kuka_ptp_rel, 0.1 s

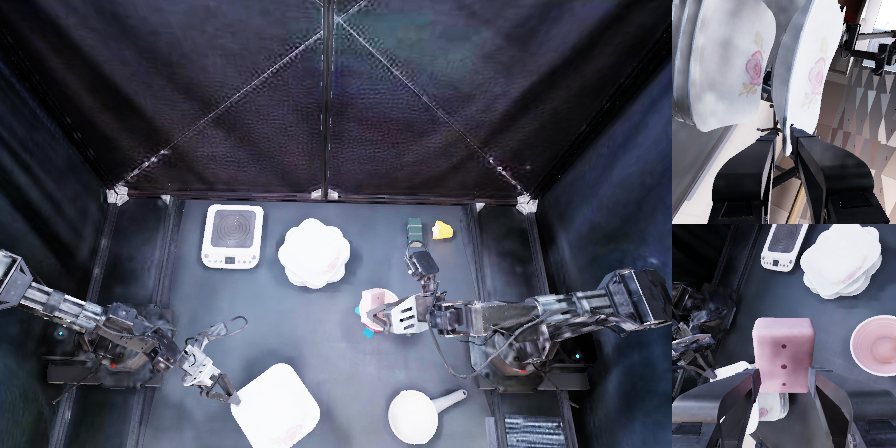R joints 9 -26 20 -24 57 90, 15 -107 319, 25 65 -71, 36 -75 -56, 35. L joints -15 -32 70 58 -17 -148, -138 182 158, -46 -76 -46, -12 -47 88, 8. Camera -236 5 1243, 43 -3 -90, 1 -100 3

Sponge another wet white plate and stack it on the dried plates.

R: PTP_REL {A1 -3.45, A2 0.33, A3 0.31, A4 3.66, A5 0.44, A6 -3.64}
R: GRIP(0.0)
L: PTP_REL {A1 -0.25, A2 2.39, A3 0.69, A4 -5.41, A5 -1.84, A6 5.97}
L: GRIP(0.0)
